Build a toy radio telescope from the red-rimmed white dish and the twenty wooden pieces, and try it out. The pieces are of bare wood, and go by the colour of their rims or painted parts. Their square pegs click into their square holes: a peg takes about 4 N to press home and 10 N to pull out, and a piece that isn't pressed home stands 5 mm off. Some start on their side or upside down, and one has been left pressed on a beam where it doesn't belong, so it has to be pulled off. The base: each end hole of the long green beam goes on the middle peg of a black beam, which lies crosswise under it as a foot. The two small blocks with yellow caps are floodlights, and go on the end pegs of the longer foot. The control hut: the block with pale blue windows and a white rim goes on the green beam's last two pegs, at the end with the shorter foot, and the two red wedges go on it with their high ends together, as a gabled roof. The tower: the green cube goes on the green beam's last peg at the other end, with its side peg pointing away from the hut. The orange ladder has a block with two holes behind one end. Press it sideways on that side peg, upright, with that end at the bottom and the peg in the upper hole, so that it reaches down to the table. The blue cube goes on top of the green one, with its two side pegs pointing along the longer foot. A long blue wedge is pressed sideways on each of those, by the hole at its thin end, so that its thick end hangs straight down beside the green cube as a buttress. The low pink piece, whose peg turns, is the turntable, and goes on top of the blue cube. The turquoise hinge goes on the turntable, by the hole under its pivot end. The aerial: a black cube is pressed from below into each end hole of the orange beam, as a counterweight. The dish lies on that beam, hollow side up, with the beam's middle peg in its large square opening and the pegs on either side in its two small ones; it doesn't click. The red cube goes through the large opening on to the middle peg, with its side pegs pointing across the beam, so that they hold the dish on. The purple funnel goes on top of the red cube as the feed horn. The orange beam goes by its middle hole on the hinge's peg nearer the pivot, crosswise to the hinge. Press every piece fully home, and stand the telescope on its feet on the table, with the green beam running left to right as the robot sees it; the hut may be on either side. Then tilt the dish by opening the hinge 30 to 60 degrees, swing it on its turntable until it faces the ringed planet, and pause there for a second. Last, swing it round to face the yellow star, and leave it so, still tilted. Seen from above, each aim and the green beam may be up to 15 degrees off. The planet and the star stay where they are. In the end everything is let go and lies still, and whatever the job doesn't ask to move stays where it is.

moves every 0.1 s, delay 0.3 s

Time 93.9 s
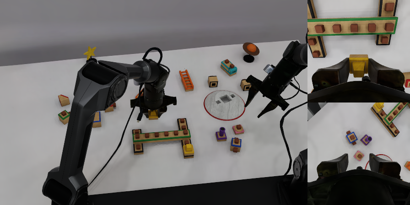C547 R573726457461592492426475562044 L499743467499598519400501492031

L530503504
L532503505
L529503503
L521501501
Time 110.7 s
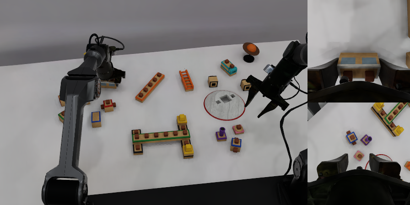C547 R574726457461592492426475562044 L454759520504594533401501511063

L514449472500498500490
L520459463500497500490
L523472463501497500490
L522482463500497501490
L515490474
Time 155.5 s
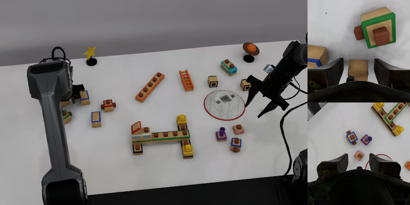C547 R574726457462592492426475562044 L416759494486594530410501456054

L500500499500500500460
L500500499500500500460
L500500499500500500470
L500500499500500500470
L501500499500500500470
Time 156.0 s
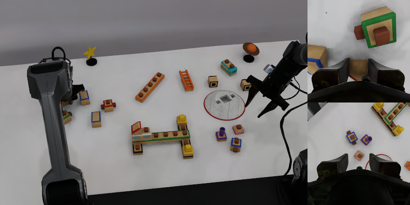C547 R574726457462592492426475562044 L416759494486594531410501456031

L502486499500501500490
L503472500500503500490
L510468502499510500490
L517471504499518501490
L522479506498523501490
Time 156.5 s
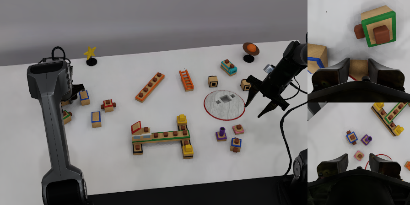C547 R574726457462592492426475562044 L416756495486594532410501456031

L525484508499525501490
L526487508499525500490
L526489509499525500490
L526491509499526500490
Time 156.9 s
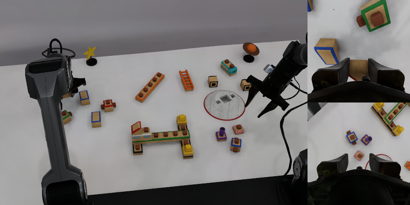C547 R574726457462592492426475562044 L420749496492594533403500476031

L526493509499526500490
L527497507499526500490
L527500506498526500490
L528502506498526500490
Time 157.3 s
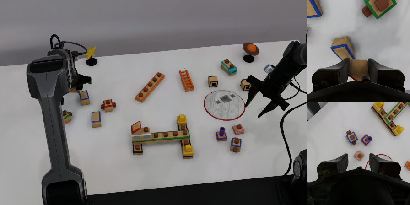C547 R574726457462592492426475562044 L427746499501594535400500503031

L528502506498526500490
L528503506498526500490
L528503505498527499490
L528506505498527499490
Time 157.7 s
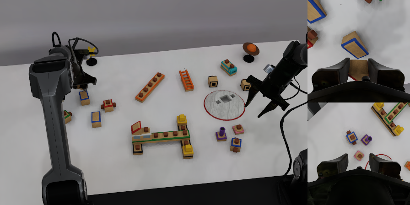C547 R574726457462592492426475562044 L433747502509594533405499530031

L529508505498527499490
L529512505498526499490
L528513504498525499490
L522510501498518499490
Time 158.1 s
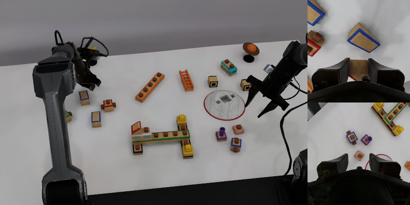C547 R574726457462592492426475562044 L439748505517594529416499555031

L516511499498512499490
L512511498499507499490
L510511498499505498490
L509510499499504498490
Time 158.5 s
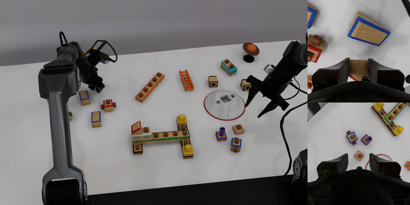C547 R574726457462592492426475562044 L444753507522595524430499571031

L508509500500503499490
L508508501500503499490
L508507502501503499490
L508507502500503499490
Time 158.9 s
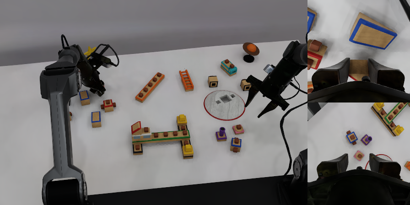C547 R574726457462592492426475562044 L445757506523595521432500573031

L507504502
L507501502
L507500500
L507500500
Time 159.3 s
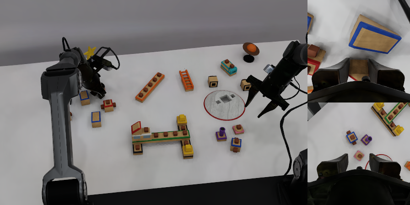C547 R574726457462592492426475562044 L446759506523595521433500574031

L507500500
L506500500
L505500499
L503500499
hold
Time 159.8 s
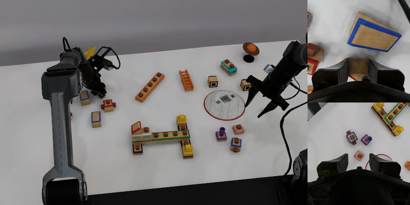C547 R574726457462592492426475562044 L447759507524595522433500575031

hold
hold
hold
L499499499500500500514
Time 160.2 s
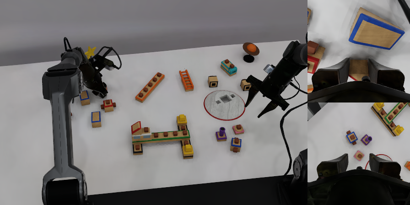C547 R574726457462592492426475562044 L447759507524595522434500575031

L499499499500500500514
L500500499500500500512
hold
hold
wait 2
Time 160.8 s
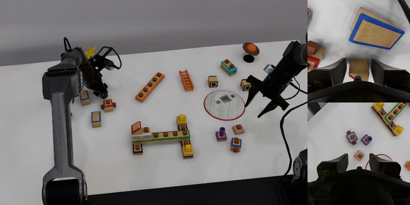C547 R574726457462592492426475562044 L447759507525595522434500575043

L499493499
L498485499
L496473497
L494465494501498500500
L491460481502492499500
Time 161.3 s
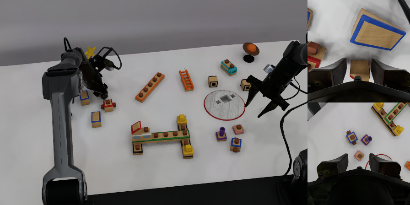C547 R574726457462592492426475562044 L447758506525595521434500575043

L488457469503485498500
L486458461505479497500
L485458461508476497500
L485459461509474497500
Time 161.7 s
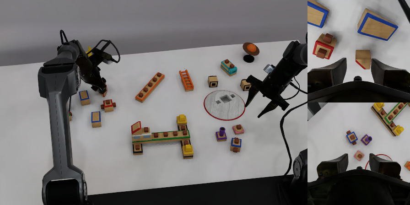C547 R574726457462592492426475562044 L447746500525594522431501572043

L485459461509474496500
L486463466508476497500
L487467471507479497500
L490480485505486498500
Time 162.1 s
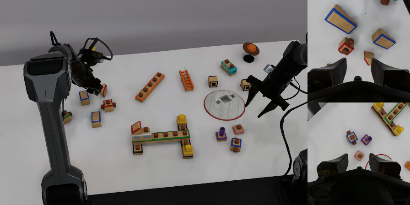C547 R574726457462592492426475562044 L444732484521592534415499553043

L492490495503492500500
L494497502502496501500
L495499503502497501500
L495499503
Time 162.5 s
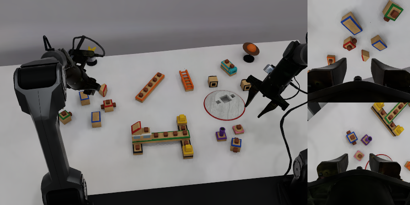C547 R574726457462592492426475562044 L442724477517589541408500539043

L496499503
L496498503
L497499502
L498499501
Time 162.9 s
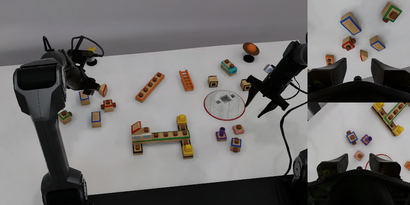C547 R574726457462592492426475562044 L442724477516589543407499537043

hold
hold
hold
hold
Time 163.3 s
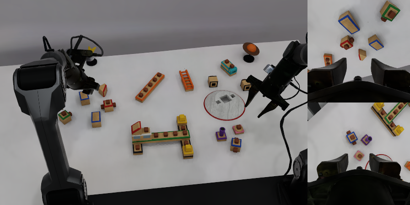C547 R574726457462592492426475562044 L441724477515589543407499536043

L501502503499505503511
L502504505498509506511
L504507509497515510506
L508511509496520512500
L509513509495523513500
L509513509495523514500
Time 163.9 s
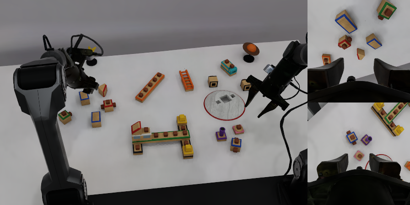C547 R574726457462592492426475562044 L440724479513589543409494541053

L509513509494523514500
L509513509494523515500
L509513508494523515500
L508513508495523515500
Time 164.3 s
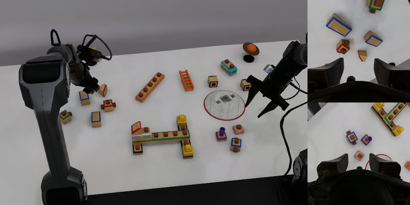C547 R574726457462592492426475562044 L441727483509592537422483561053

L507513508495523514500
L507513509494523514500
L507513509494523515500
L508513508494523515500
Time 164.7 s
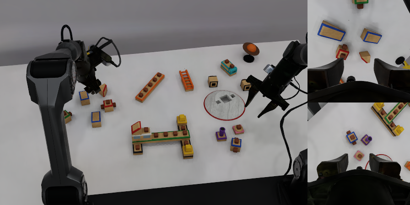C547 R574726457462592492426475562044 L443730487502594533442474577053

L507513508494523515500
L507513508494523515500
L506513508494523515500
L506513508494523516500
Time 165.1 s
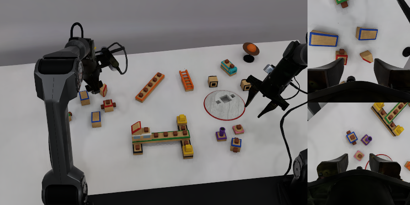C547 R574726457462592492426475562044 L444733491495595530466471589053

L506513508494522516500
L506513508494522515500
L506513508494522515500
L506512509494523515500
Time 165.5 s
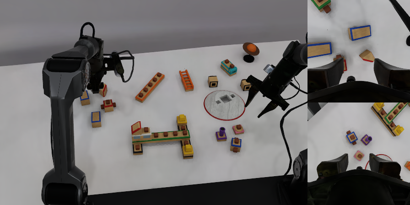C547 R574726457462592492426475562044 L446736495487595528493471595053

L506512509495522516500
L506512508495522516500
L506512508494522516500
L505512508494522516500
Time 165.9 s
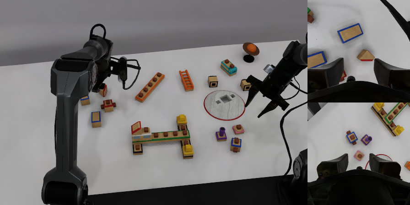C547 R574726457462592492426475562044 L447739500479593530520474595053

L505512509494522516500
L504512508494522516500
L505512509494522516500
L505511508494521516500
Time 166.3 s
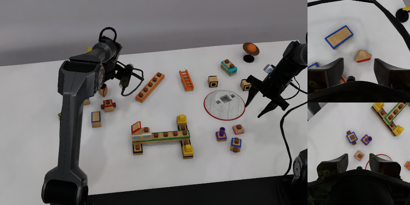C547 R574726457462592492426475562044 L449742504472590532545482588053

L503509504495515512500
L502509502496510509500
L500510500497506506500
L500510501497505505500
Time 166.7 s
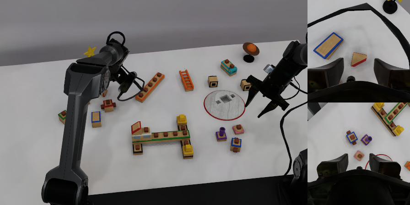C547 R574726457462592492426475562044 L450745508467587536564493576053

L500511501497505504500
L501511501497505504500
L501510501498505504500
L501508501498504503500
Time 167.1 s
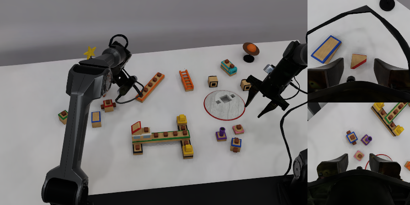C547 R574726457462592492426475562044 L450747508465586536568497573053

L502505501499503502500
L502503500499502502500
L502502500
L502503500
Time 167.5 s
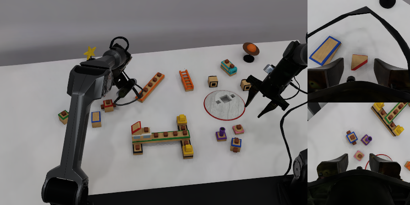C547 R574726457462592492426475562044 L449749509464586536570500572053

L503503500
L502502499
L501501499
hold
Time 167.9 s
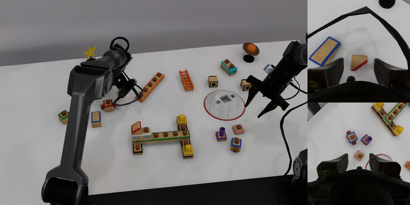C547 R574726457462592492426475562044 L449749509464586536570500571053

hold
hold
L498507501
L497513502
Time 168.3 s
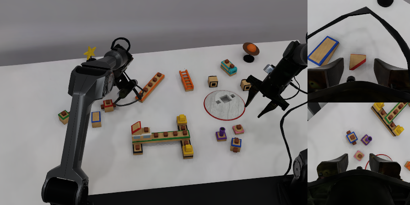C547 R574726457462592492426475562044 L450749509464586536571500570053

L496515503
L496511502
L496508504
L496507505
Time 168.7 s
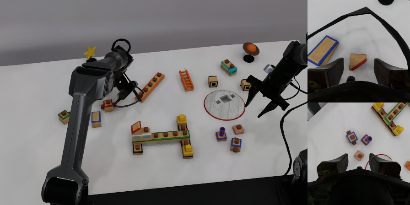C547 R574726457462592492426475562044 L450753509463586535571502570053

L496508505
L496508504
L496508504
L496507504
